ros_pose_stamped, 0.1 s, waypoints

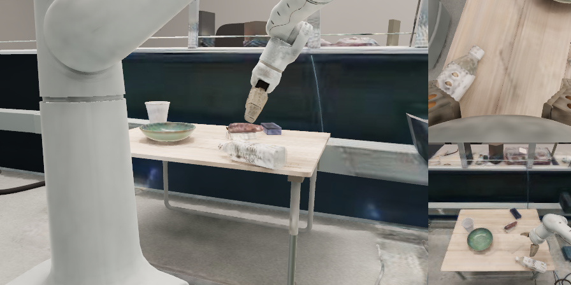R 477 -205 121, -2 45 -89, 97 23 9, 158. Camera -550 -470 268, 92 34 -21, 34 -94 0
pose: {position: {x: 0.4767, y: -0.2049, z: 0.1208}, orientation: {x: -0.594, y: -0.770, z: -0.176, w: 0.150}}
gripper: {position: 0.1576}

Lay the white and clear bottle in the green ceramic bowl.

pose: {position: {x: 0.4493, y: -0.2184, z: 0.1221}, orientation: {x: -0.673, y: -0.721, z: -0.124, w: 0.105}}
